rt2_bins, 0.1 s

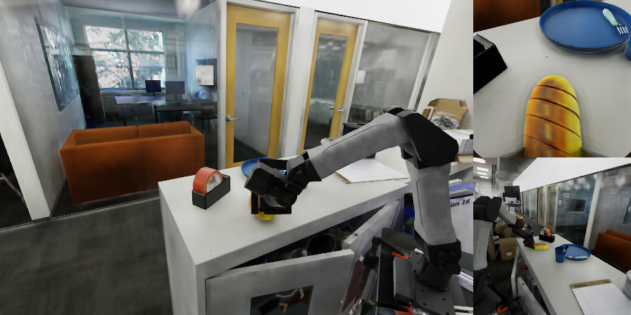R 435 60 18, 55 -64 -54, -78 -63 -5, 63. Camera 197 624 434, 49 -79 -37, -85 -53 2

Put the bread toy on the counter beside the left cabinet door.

0 128 128 128 128 128 128 150
